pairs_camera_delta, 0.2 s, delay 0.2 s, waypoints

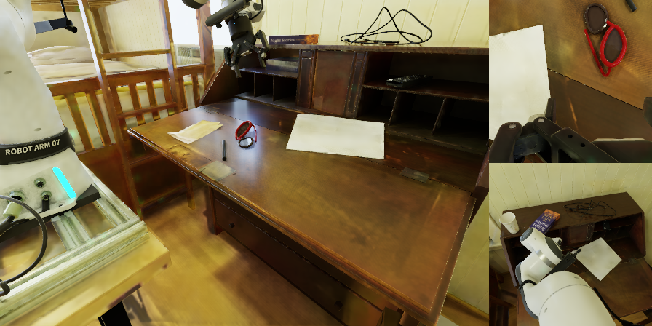R 20 -290 767, 23 97 7, -84 16 52, 88. Camera 299, -3 -87 -49

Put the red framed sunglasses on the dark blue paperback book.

position x=-3 y=+60 z=+5 rotation rx=-0.3 ry=-0.3 rz=+14.3
